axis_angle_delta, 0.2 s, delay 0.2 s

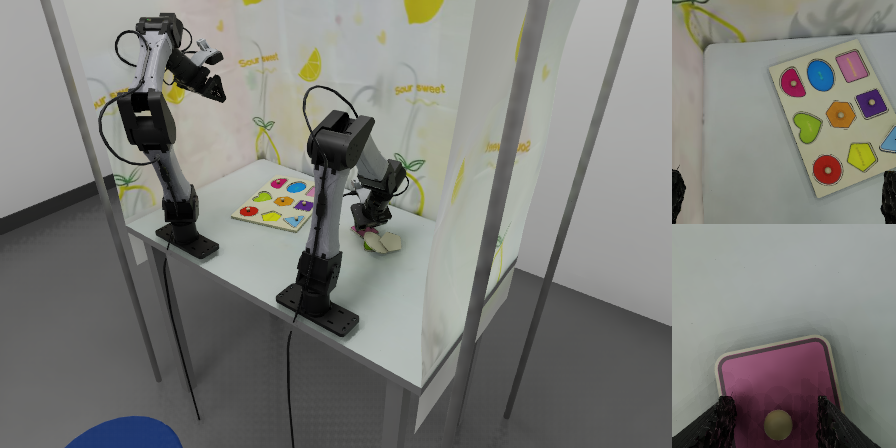R 352 -121 20, 26 46 -85, 86 -51 -1, 40. L 217 307 357, 65 -7 -76, -10 -99 0, 93. Camera -633 -763 787, 67 51 -54, 60 -80 0

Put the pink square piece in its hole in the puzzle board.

right position: 0.0 0.0 0.4; gripper: 0.0
left position: 0.0 0.0 0.0; rotation: 0.63 -0.77 -0.12 0.1; gripper: 9.4
